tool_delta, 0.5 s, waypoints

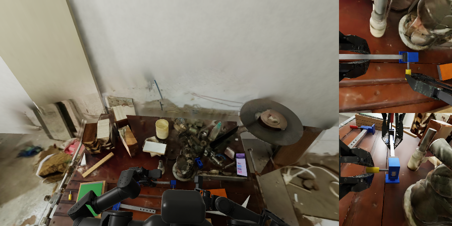R 36 1178 381, -67 64 36, 71 69 9, 14. L -84 1166 444, 38 92 13, -3 15 -99, 12. Camera 1226, 1 74 68, 100 -1 0

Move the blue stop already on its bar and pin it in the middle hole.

R498494505500500500486 L500500500500500500488
